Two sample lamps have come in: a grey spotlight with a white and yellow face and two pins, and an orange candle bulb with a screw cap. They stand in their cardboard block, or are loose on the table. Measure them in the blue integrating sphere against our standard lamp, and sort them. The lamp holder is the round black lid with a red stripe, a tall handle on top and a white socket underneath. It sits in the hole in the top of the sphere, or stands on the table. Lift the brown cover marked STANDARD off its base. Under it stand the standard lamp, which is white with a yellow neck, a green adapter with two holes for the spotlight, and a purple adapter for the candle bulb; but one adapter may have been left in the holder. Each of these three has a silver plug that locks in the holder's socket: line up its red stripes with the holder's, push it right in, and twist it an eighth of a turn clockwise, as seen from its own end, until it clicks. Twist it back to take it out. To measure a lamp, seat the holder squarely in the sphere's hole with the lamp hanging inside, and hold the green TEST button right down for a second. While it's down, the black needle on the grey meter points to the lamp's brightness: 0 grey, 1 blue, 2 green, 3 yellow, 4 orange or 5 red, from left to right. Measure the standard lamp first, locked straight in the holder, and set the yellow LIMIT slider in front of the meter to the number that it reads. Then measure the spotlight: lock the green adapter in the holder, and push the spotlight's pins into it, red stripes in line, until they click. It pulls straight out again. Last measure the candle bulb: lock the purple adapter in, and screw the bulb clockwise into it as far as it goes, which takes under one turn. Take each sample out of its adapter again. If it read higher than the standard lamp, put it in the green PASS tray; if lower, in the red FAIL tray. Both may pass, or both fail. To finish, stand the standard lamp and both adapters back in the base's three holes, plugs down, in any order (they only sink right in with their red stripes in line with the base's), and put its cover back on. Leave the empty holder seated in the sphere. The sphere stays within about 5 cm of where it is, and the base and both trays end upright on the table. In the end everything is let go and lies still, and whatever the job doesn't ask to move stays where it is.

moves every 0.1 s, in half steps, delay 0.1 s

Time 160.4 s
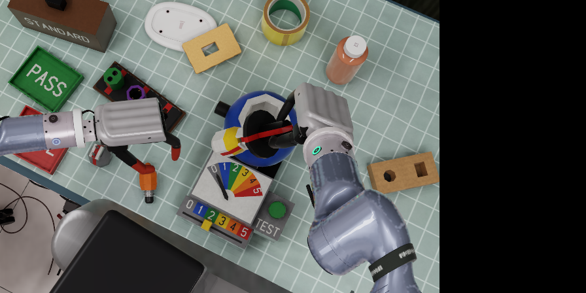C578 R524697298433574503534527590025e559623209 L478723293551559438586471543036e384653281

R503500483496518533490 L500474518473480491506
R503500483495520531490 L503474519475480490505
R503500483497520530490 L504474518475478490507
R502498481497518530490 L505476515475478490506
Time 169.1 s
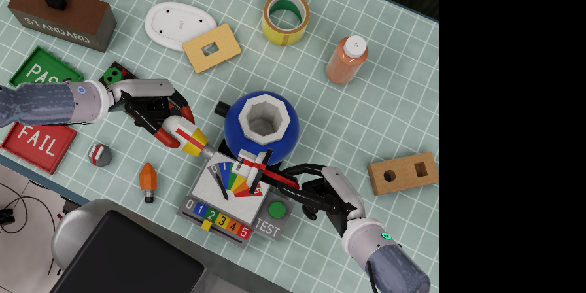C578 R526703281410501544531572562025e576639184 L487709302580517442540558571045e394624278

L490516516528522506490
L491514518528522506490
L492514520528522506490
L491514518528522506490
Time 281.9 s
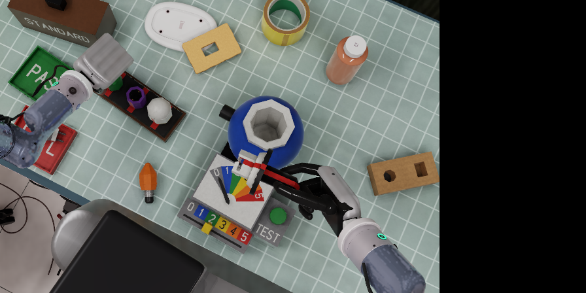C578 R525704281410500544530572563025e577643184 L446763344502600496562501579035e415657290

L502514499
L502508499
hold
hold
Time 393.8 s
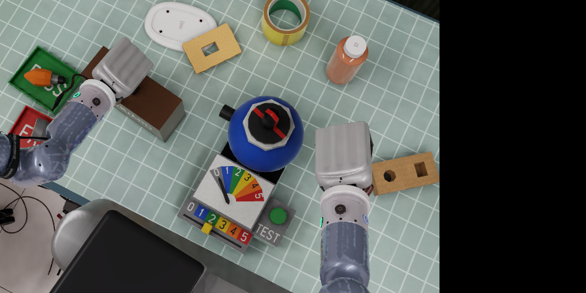C578 R545707286499600502499498600072e565625200 L457747335498600497557503582045e401651288

L468402507502500499515
L443414506500500500514
L422426505500498500522
L422428505500500500518
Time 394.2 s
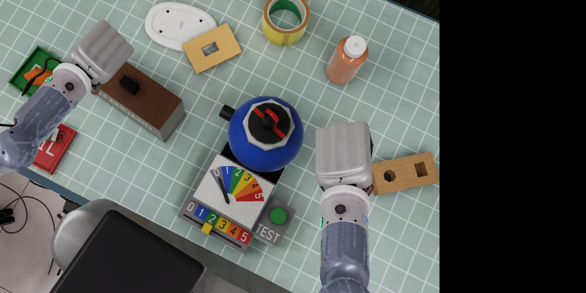C578 R545707286499600502499498600072e565625200 L449730336499600497557503582061e395635283

L453458503501500502509
L486484503
L504500496
hold
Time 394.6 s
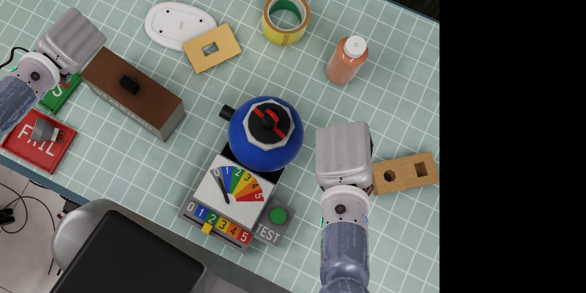C578 R545707286499600502499498600072e565625200 L441723337498600498556503583071e389627277

hold
hold
hold
hold
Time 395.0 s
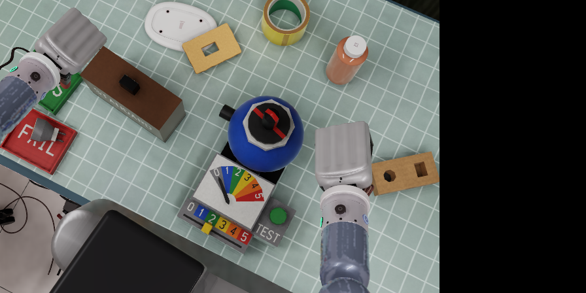C578 R545707286499600502499498600072e565625200 L441723336498600498556503582071e389627277

hold
hold
hold
hold
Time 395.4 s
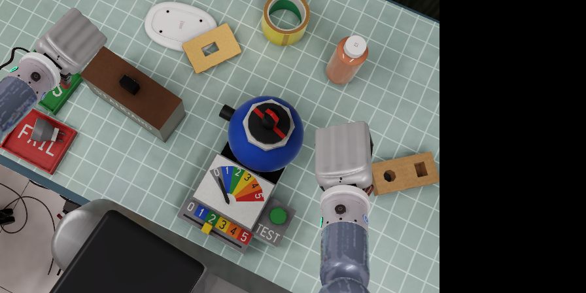C578 R545707286499600502499498600072e565625200 L441723336498600498557503582071e389627277

hold
hold
hold
hold
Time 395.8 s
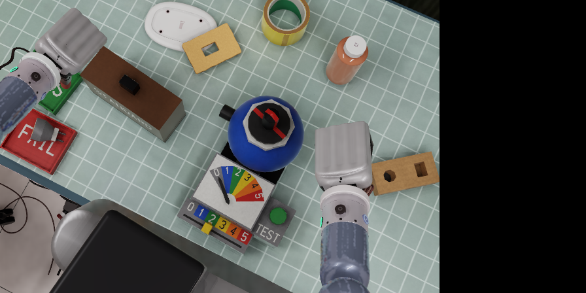C578 R545707286499600502499498600072e565625200 L441723336498600498557503582071e389627277

done
